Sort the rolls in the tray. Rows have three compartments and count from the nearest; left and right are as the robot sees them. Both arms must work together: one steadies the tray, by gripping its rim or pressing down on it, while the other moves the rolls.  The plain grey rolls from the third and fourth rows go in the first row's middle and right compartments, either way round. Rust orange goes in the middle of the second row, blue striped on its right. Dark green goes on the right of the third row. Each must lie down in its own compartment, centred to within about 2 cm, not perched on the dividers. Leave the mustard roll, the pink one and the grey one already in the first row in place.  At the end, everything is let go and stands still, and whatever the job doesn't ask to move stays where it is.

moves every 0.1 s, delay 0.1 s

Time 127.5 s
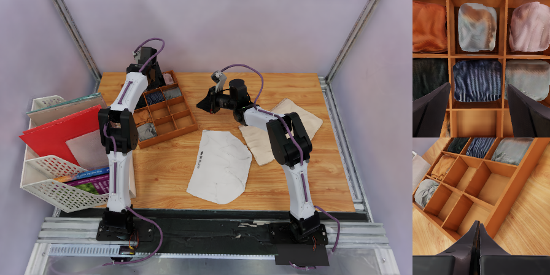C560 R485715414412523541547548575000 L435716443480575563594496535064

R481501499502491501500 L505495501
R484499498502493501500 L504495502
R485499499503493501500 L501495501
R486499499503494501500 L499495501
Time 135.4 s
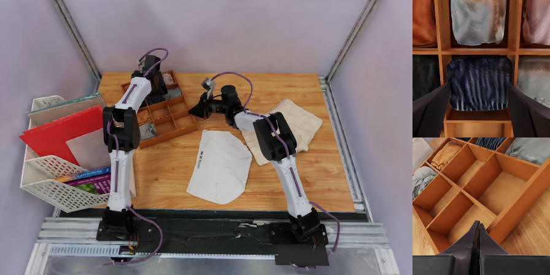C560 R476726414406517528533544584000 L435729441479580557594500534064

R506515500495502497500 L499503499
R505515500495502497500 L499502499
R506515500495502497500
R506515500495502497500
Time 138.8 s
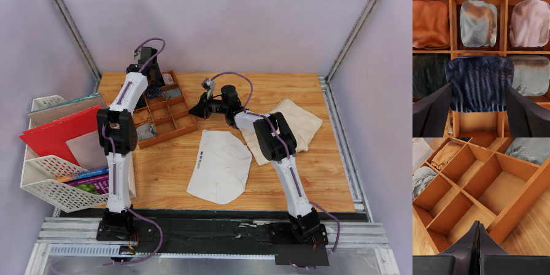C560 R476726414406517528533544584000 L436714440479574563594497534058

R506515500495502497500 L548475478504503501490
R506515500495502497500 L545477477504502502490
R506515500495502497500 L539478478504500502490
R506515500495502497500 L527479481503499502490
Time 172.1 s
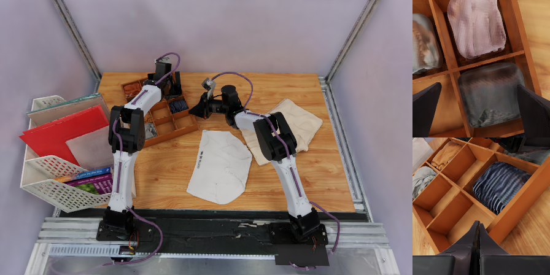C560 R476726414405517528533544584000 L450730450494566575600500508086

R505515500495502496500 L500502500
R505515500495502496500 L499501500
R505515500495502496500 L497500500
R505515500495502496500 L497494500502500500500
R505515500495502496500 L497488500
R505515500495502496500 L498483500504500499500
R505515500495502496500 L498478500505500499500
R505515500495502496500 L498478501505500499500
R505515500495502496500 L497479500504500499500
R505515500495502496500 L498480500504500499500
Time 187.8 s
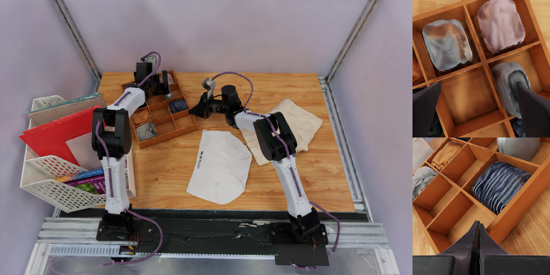C560 R476726414405517528533544584000 L440721445506560579600495496087

R505515500495502496500 L519469500510533500500
R505515500495502496500 L521469499510534499500
R505515500495502496500 L523469499510535499500
R505515500495502496500 L523469500510535498500
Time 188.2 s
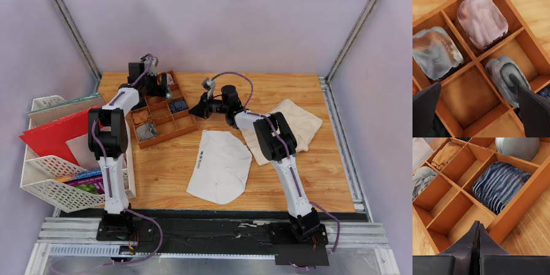C560 R476726414405517528533544584000 L442721444527559576595493471087

R505515500495502496500 L522468502511535498500
R505515500495502496500 L521467504511535498500
R505515500495502496500 L520468503511535498500
R505515500495502496500 L520469501510535497500
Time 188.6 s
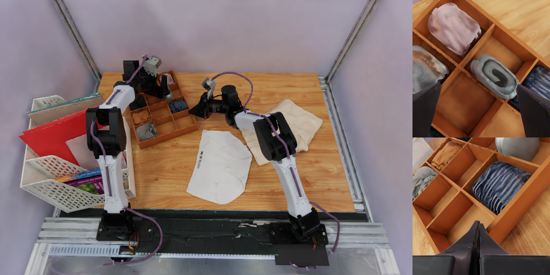C560 R476726414405517528533544584000 L446719444549556567583493445087

R505515500496502496500 L521472499509535497500
R505515500495502496500 L520476496509535497500
R505515500495502496500 L518484494507530497500
R505515500495502496500 L516489491506524497500
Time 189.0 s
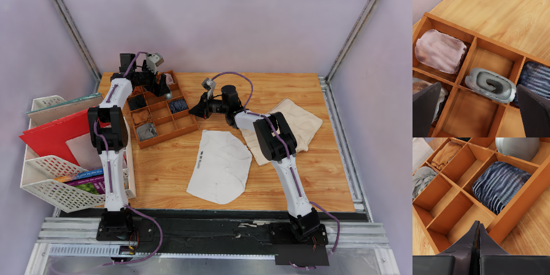C560 R476726414405517528533544584000 L450717445567551553564495423087

R505515500495502496500 L513491490505519497500
R505515500495502496500 L511489492505515497500
R505515500495502496500 L509483496506512497500
R505515500495502496500 L507481499507510497500
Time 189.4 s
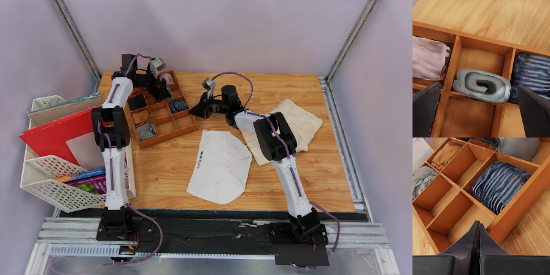C560 R476726414405517528533544584000 L452721443575551542552494415087

R505515500496502496500 L506482500507508496500
R505515500496502496500 L505481501506507496500
R505515500495502496500 L504481501506505496500
R505515500495502496500 L504479501506504497500
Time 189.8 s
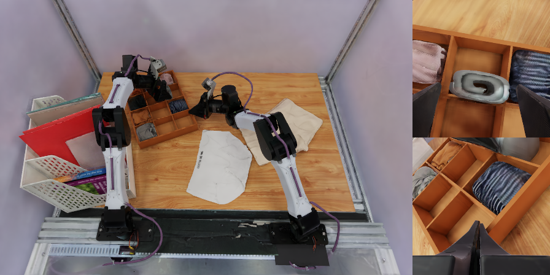C560 R476726414405517528533544584000 L453723442577551539548495412087

R505515500496502496500 L505477501506504497500
R505515500495502496500 L505477501506504497500
R505515500495502496500 L505477501506504497500
R505515500495502496500 L504478501505504497500
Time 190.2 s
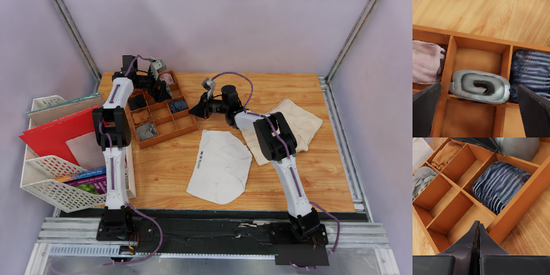C560 R476726414405517528533544584000 L453723442578550538547495412087

R505515500495502496500 L503479502505503498500
R505515500495502496500 L501481502504501499500
R505515500495502496500 L500489501
R505515500495502496500 L499495499
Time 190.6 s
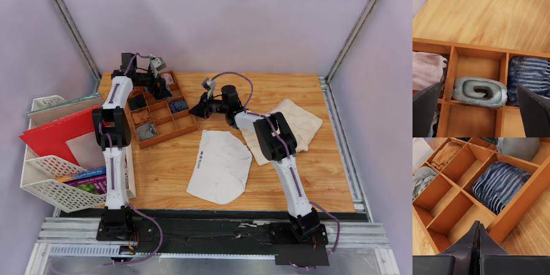C560 R476726414405517528533544584000 L454719443580547538544497410087

R505515500495502496500 L499495499
R505515500495502496500 L499495499
R505515500495502496500 L499496499
R505515500495502496500 L499496499
R505515500495502496500 L499496499
R505515500495502496500
R505515500495502496500 L500503499
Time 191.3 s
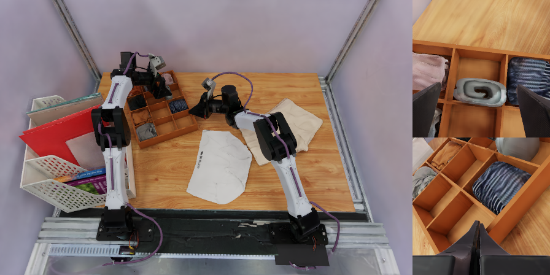C560 R476726414405517528533544584000 L454716443580546538544498410087

R505515500495502496500 L500506499
R505515500495502496500 L500507500
R505515500495502496500 L500504501
R505515500496502496500 L500503502
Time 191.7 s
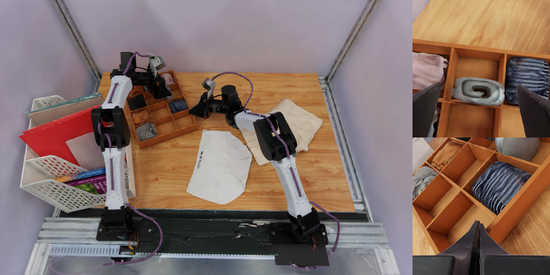C560 R476726414405517528533544584000 L454717442580547538544498410087

R505515500495502496500 L500502501
R505515500495502496500 L500502501
R505515500495502496500 L500502501
R505515500495502496500 L499507501500501500492
R505515500495502496500 L498511500500502500492
R505515500495502496500 L498511500500502500494
R505515500495502496500 L498514500
R505515500495502496500 L499517500
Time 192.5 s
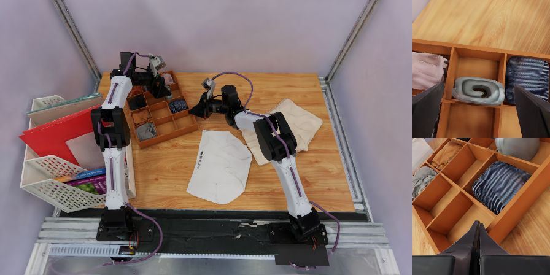C560 R476726414405517528533544584000 L454717442580547538544498410079

R505515500495502496500 L499520500
R505515500495502496500 L500521499
R505515500495502496500 L500521499
R505515500495502496500 L500521500
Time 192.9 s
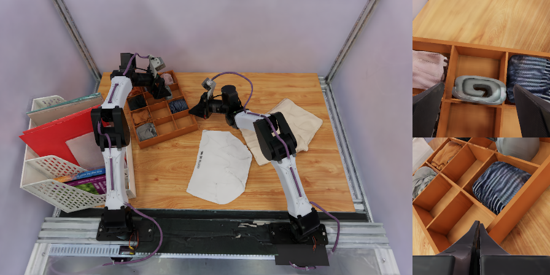C560 R476726414405517528533544584000 L453718442580547538544498410079

R505515500495502496500 L500518500
R505515500495502496500 L500516500
R505515500495502496500 L500516499
R505515500495502496500 L500515499
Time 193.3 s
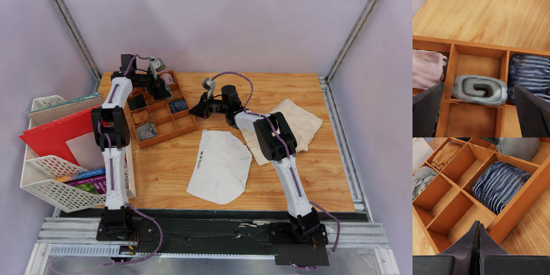C560 R476726414405517528533544584000 L453719442580547538544498410079

R505515500496502496500 L500515499
R505515500495502496500 L500515499
R505515500495502496500 L500515499
R505515500495502496500 L501514499
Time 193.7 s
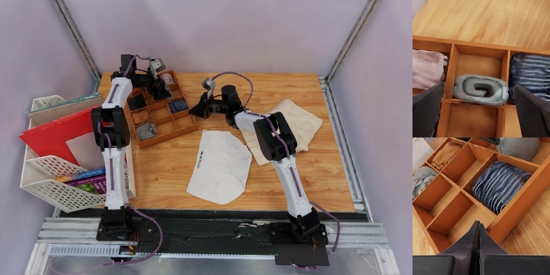C560 R476726414405517528533544584000 L453720443580547539544499410079

R505515500495502496500 L501512498
R505515500495502496500 L502506498
R505515500495502496500 L502499499
R505515500495502496500 L502496500
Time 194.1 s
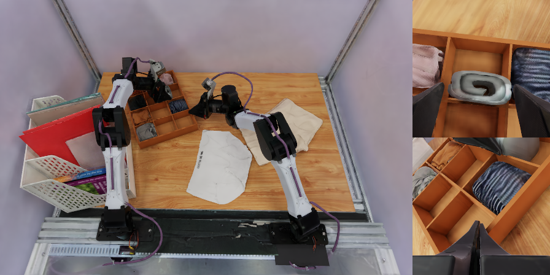C560 R476726414405517528533544584000 L453724442580547537543497410079

R505515500495502496500 L501496500
R505515500495502496500 L501496500
R505515500495502496500 L500497501
R505515500496502496500 L500497501
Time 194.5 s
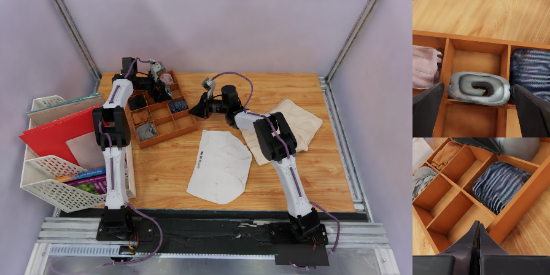C560 R476726414405517528533544584000 L453724442581547536543497410079

R505515500496502496500 L500497501
R505515500495502496500 L500497501
R505515500495502496500 L500497501
R505515500495502496500 L500497501
R505515500496502496500 L500497501501500500467
R505515500495502496500 L500497501501500500467
R505515500495502496500 L500497501501500500477
R505515500495502496500 L500497501501500500487
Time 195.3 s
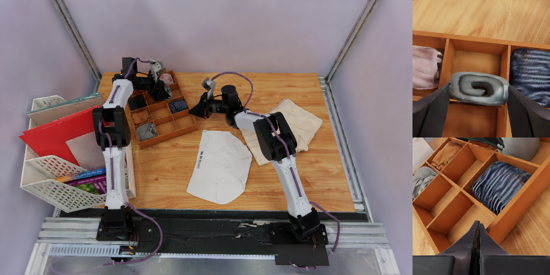C560 R476726414405517528533544584000 L453724442581547536543497410060

R505515500495502496500 L500497500501500500487
R505515500495502496500 L500497501501500500487
R505515500495502496500 L500498501
R505515500495502496500 L500498500
R505515500495502496500 L500494500
R505515500495502496500 L500490500502500500490
R505515500496502496500 L501475500505500500490
R505515500495502496500 L501460500508500501490
R505515500495502496500 L502445500510500501490
